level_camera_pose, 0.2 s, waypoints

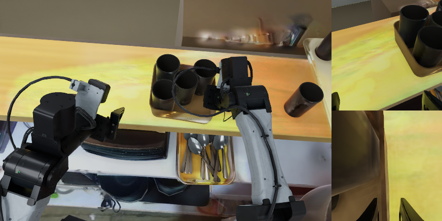R 183 681 397, -9 86 49, 99 14 -6, 23. L -121 560 301, 35 51 79, 92 0 -40, 83. Camera 942, 4 89 46, 100 -5 0
R546670349491586549599514494023 L470640325535551579592500460083

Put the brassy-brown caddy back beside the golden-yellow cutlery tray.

R545670349491586551599514494022 L470640326536551578591499459083
